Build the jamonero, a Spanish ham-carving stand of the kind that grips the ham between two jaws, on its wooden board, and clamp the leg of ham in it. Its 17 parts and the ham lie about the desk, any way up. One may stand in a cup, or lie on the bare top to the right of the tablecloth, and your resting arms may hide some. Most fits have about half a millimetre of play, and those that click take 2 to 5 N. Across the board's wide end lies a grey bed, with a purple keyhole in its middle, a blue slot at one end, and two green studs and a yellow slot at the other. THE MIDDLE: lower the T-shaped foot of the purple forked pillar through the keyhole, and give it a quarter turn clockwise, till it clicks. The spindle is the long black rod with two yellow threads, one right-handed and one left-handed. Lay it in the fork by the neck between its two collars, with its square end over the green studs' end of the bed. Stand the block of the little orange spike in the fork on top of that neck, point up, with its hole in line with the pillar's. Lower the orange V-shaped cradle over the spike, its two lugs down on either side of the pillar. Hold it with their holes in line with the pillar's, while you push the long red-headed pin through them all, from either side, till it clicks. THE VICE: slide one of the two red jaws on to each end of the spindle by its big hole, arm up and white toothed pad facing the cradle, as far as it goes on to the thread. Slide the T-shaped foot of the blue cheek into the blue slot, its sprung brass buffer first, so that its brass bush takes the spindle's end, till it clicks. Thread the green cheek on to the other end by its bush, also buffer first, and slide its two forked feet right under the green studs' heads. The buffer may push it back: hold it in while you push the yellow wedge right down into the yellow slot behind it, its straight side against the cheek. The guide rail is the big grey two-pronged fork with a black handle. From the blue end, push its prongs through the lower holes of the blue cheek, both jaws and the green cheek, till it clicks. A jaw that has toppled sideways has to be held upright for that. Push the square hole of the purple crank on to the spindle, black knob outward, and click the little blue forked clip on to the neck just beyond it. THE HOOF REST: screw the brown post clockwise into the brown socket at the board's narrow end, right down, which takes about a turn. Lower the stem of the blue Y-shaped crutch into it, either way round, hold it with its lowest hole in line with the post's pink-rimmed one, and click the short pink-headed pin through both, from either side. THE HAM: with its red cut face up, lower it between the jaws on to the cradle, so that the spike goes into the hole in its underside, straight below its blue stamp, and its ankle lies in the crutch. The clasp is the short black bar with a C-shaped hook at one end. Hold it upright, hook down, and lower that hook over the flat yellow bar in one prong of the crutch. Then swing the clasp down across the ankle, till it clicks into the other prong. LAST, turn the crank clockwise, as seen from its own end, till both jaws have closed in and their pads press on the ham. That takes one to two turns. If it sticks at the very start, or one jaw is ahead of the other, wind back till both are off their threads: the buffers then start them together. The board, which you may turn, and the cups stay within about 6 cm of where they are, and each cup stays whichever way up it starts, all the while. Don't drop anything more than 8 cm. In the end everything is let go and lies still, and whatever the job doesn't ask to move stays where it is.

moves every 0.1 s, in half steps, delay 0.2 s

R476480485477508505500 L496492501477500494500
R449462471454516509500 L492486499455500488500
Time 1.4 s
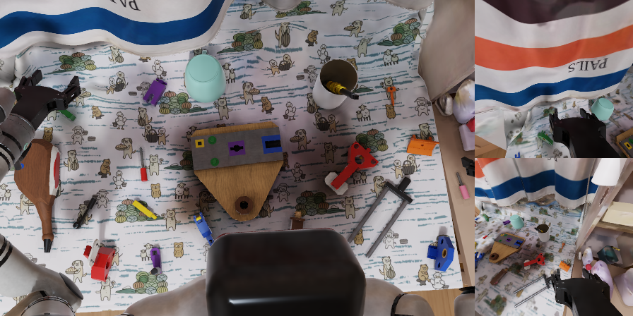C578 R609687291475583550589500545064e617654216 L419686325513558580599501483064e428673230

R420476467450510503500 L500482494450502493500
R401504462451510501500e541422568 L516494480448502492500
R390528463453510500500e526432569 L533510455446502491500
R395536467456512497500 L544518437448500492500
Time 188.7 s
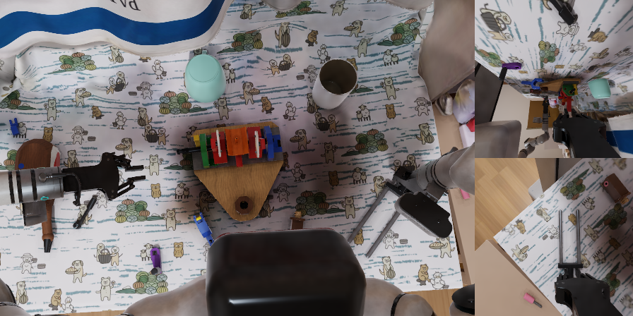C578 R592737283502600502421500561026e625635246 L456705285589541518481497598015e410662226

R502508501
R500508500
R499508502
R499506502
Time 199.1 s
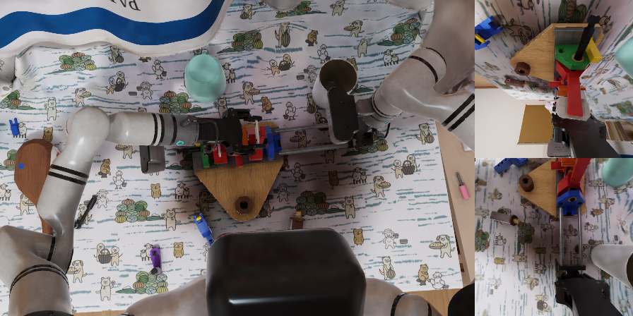C578 R565731312499600500487499599016e602643274 L512708306586550511488499599051e427667246

R493500502
R493500502
R494502500
R496502501
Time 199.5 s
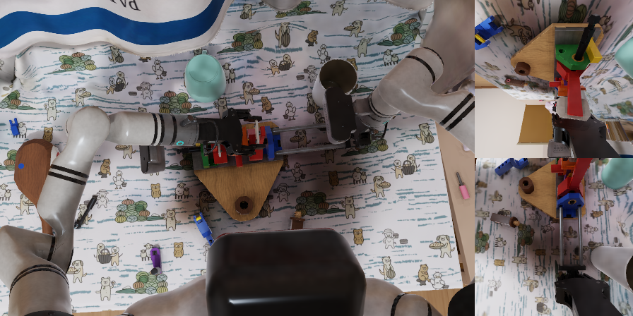C578 R564731312499600500487499599016e601643274 L512708306586550511488499599051e427667246

R496500499497500501490
R496500501
R494500500
R492500499
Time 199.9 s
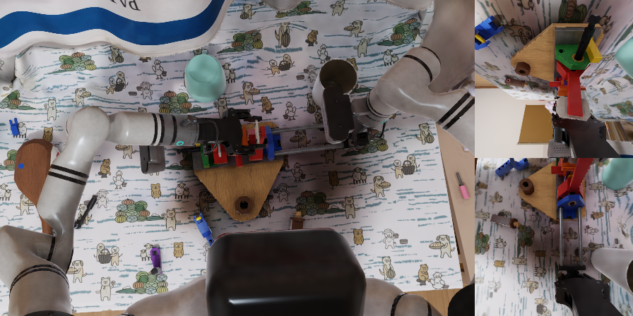C578 R563731312498600500487500599016e600643274 L512708306586550511488499599051e427667246

R494500500
R492500499
R492500499
R490500499
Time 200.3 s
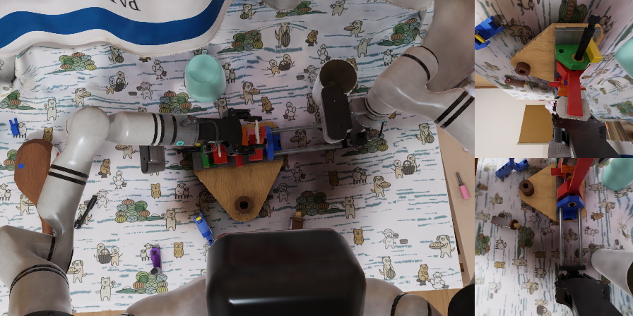C578 R562731312498600499487500599016e600643275 L512708306586550511488500599051e427667246

R489500500
R489498500
R490498499
R491500497
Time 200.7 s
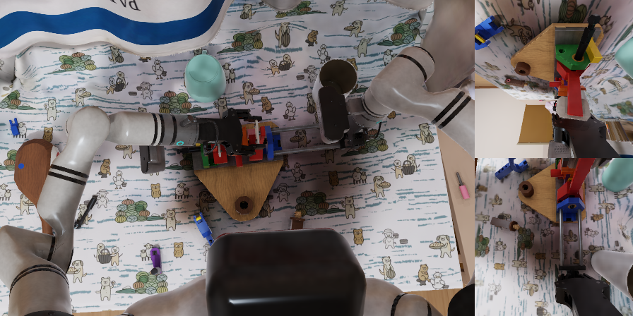C578 R561731312498600499487500599016e599644275 L512708306586550511488500599051e427667246

R490500499
R490500499
R492500499
R492500499
